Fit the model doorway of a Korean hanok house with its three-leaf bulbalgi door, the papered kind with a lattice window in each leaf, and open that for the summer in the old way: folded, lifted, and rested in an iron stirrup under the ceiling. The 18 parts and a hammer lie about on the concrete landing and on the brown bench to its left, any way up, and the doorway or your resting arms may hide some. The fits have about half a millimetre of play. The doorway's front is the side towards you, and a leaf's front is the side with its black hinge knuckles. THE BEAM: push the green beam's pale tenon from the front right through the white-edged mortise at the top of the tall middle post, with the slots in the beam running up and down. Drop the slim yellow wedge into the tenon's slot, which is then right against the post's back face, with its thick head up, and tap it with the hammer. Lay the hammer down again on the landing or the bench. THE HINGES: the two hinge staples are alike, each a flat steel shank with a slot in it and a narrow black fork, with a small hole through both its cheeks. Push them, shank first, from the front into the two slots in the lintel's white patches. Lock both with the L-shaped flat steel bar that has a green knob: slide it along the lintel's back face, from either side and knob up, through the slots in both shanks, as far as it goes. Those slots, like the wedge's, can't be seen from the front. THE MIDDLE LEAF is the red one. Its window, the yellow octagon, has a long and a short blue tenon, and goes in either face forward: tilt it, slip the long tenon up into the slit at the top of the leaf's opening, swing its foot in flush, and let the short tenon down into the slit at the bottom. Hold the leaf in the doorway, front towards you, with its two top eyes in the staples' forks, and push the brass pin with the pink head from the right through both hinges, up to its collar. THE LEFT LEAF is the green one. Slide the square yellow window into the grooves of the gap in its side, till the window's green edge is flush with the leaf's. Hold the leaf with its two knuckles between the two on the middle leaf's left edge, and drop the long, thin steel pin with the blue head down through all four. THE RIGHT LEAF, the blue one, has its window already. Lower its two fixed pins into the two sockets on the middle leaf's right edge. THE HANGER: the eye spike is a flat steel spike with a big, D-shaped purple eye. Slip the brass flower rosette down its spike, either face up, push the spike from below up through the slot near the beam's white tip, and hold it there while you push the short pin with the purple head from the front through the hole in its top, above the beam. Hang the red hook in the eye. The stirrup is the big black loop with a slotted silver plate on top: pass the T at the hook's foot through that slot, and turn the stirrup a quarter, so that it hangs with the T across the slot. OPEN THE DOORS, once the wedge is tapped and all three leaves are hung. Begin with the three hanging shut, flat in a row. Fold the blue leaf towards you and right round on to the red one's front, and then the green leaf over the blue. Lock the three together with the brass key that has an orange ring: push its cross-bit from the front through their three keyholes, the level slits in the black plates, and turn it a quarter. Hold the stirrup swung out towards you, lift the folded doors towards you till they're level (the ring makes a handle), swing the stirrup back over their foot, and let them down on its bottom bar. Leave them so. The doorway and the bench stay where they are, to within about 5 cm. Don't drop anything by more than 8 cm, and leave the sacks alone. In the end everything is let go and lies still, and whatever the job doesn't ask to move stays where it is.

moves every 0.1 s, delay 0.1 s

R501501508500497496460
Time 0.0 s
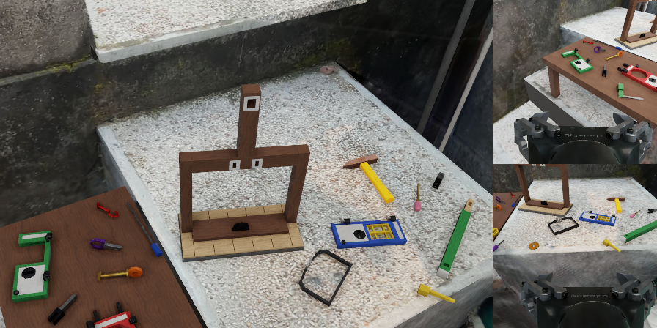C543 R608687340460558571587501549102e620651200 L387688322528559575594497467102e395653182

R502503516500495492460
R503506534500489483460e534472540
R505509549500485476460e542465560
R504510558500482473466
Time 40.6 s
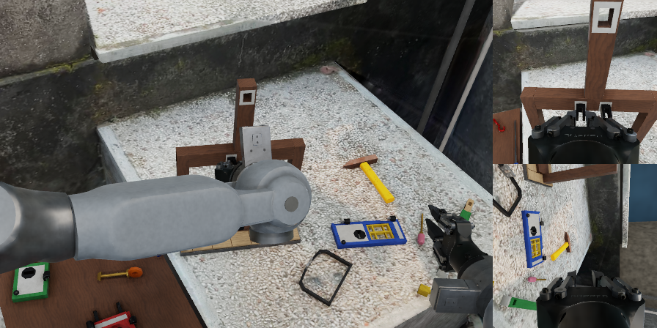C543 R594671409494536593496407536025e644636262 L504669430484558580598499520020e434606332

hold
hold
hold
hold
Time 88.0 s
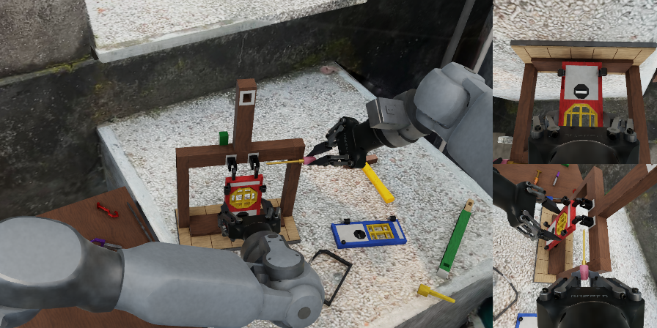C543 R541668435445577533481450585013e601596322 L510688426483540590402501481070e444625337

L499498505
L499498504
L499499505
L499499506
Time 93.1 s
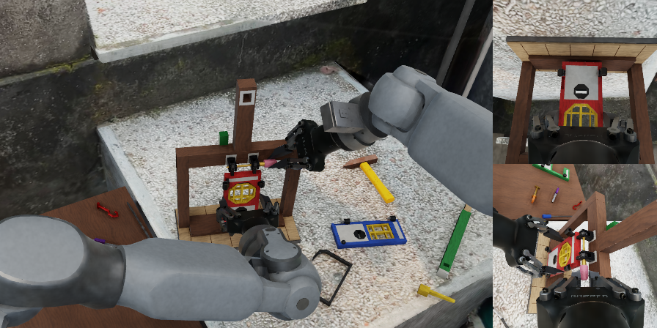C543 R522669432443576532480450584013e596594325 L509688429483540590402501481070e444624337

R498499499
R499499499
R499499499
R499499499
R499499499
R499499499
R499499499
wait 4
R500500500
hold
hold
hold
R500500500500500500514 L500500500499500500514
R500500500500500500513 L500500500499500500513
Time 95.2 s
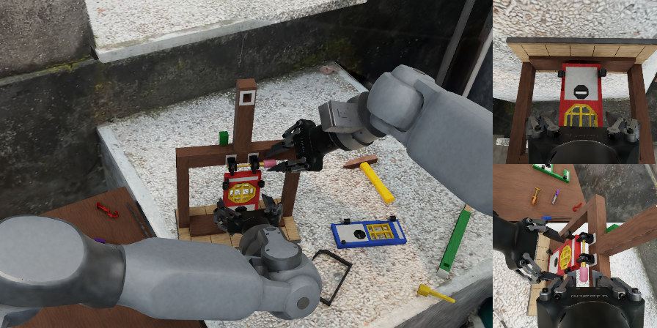C543 R521668432443576532480450584025e596593324 L509688429483540590402501481081e444624337

R502501501
R502501501
hold
R501501501
hold
R505496499 L501497493
R508491497 L503494486
R514483495 L506491478
R517479493 L507489473
R520476491500503501500 L497494478497498495500
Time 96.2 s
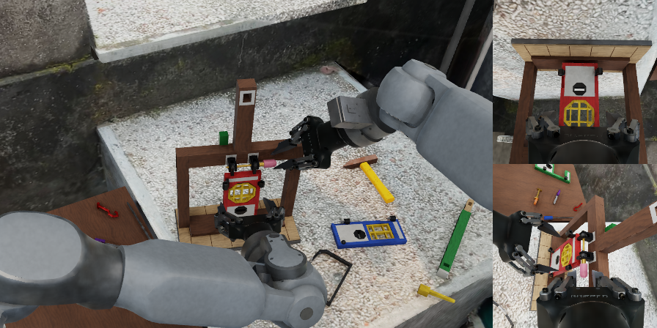C543 R525664430443576532480450584025e598592322 L510685423482540590402501480081e443622336

R521474490499505502500 L486499486495495492500
R518476489497507503500 L466504493492489488500
R515478489496510504500 L458509495490485483500e467497494
R506489489496510504500 L456509498490485483460e467496493
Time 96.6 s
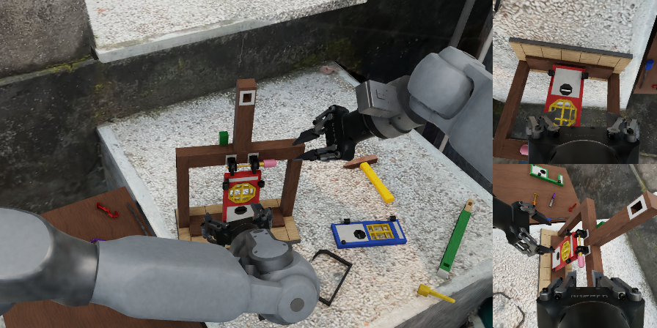C543 R533654426444575535489452587025e604588315 L501686418479551583406512468081e435621335

R497497489497509504500 L463506499492488486460
R483512486496509504500 L462506499492487485468
R473521485495511505500 L459510498490486484487
R464530481493513505500 L458509499491486484500e467495487
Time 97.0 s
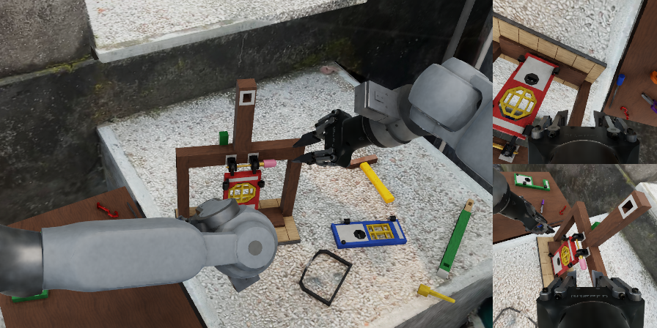C543 R530655423445573540507456589025e607587311 L483690417476567570419526448041e421621332

R459533479493514506500e502512508 L460508499492487485500e470491486
R456535478493514506500e500515512 L454505500491486485500
R455535477492514507500 L450508500489484482500
R459532479493512506500 L443510500488481479500
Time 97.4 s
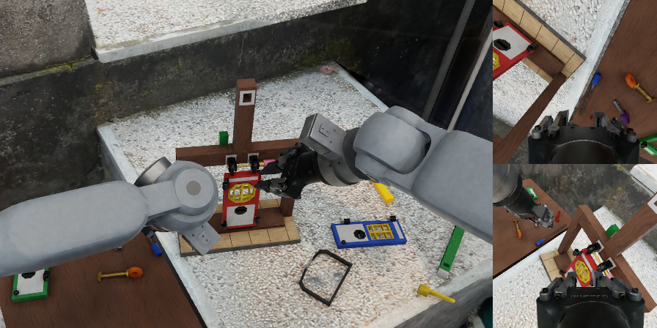C543 R515668417449572547532466588025e607591314 L466694416481582554438533428039e408621327

R462530480494511505500 L439512499487479477500e466503478
R463530481494512505500 L436512500487478477500e471499479
R461531480494512505500e474503519 L434509502488479479500
R458533479494513505500e468503521 L437510501488479479500
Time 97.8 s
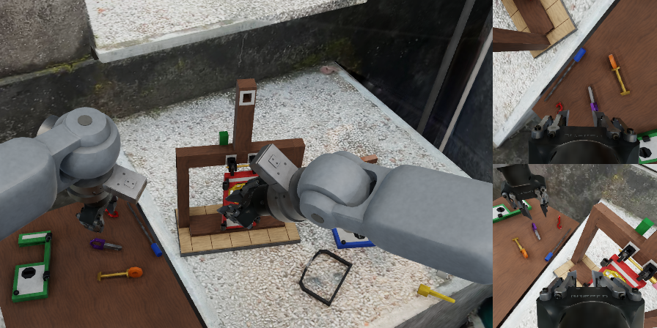C543 R500680411452571551552477582025e602595321 L442699415497595532472530409039e395624319

R458535480494514505500 L438511500487479479500
R459535480493513506500 L440511501488480480500e498503499
R461531483493512506500 L440510501488480480500e506501505
R468528493495511505500 L447508501491484486500
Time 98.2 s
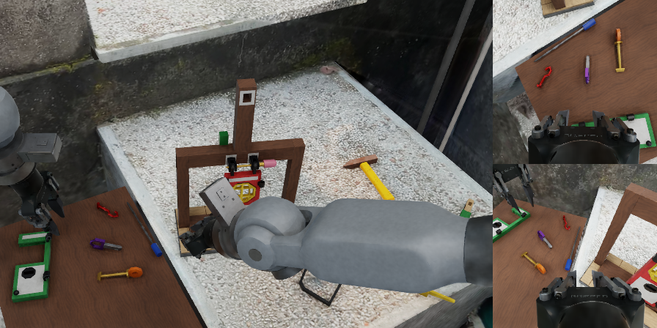C543 R484693405458572555571488570025e590600331 L421704415521597514505513401039e391628317

R473527503495511505500 L460506502494487490500
R482524511496510504500 L478505501496492493500
R486519514497508503500 L486502502498495495500
R491512512498506503500 L493501501499497497500e510493507
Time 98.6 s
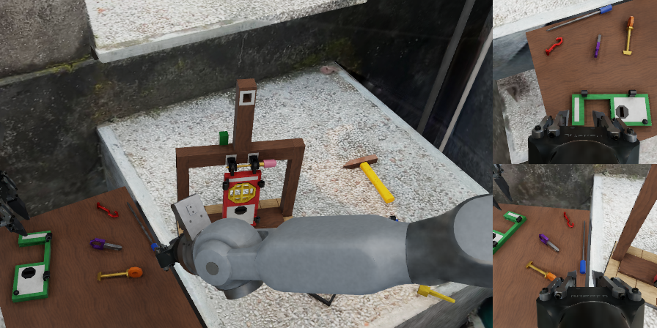C543 R475704407462573556581497559025e580608338 L408706415532594509521502402039e395630321

R493507508499504502500e496516506 L491501500
R497503504e500511503 L496500501
R498501501
R499498501
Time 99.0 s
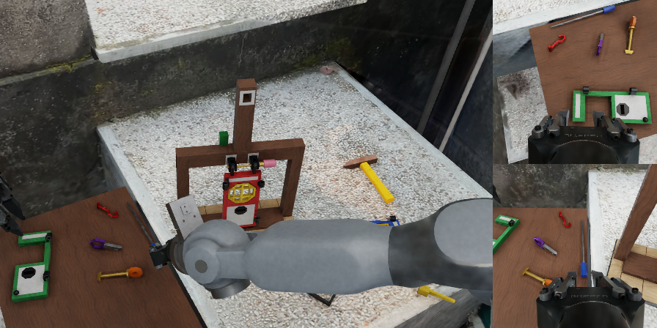C543 R473707409463573557584500555025e577613340 L405706415533594509523501403039e397629322

R499498501
R500498501
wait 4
R498504504 L502506501
R496510508 L504512503500500499500
R494515509 L505517502
R495517509501500501500e495519505 L505517503
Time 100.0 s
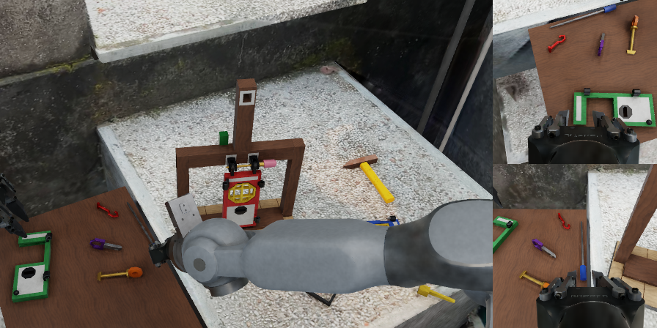C543 R472709411463573557584500555025e576615341 L407709416534594509523501403039e398630323

R496515508e498520504 L504514502
R496514505 L504512501
R496509506 L503510501e504498503
R496508504 L503509501e505497503
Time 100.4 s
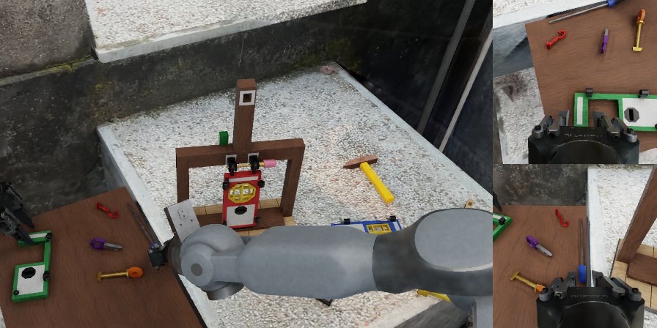C543 R471715414462572558584500555025e575620343 L409715417535593509523501403039e399633324

R497507502 L497507499
R499505501e502511501 L498503500
R499503501e503510501
hold
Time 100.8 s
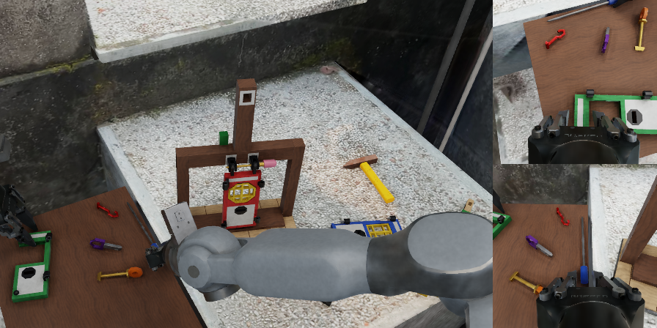C543 R469717415462572558583500555025e574623343 L409717417534594509523501403039e401632324

R500500501500500500475 L500500499500500499462
R500500500500500500475 L501500499500500499462
R501500501500500500484 L500501499500500500474
R500500501500500500489 L499500499500500500478
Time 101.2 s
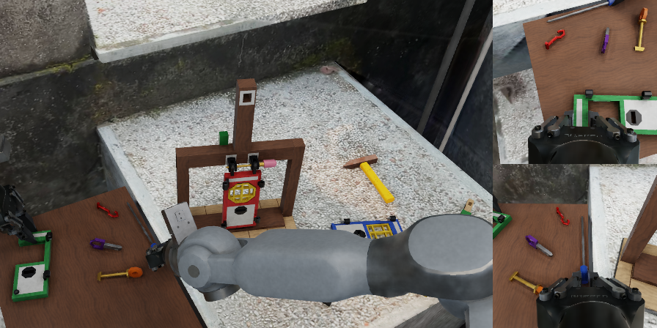C543 R469717415462572558583500555011e574624343 L409717417535593509523501403023e401632324

R500500501500500500489 L500500499500500500478
R500500500500500500489 L500500499500500500478
L499501499
hold
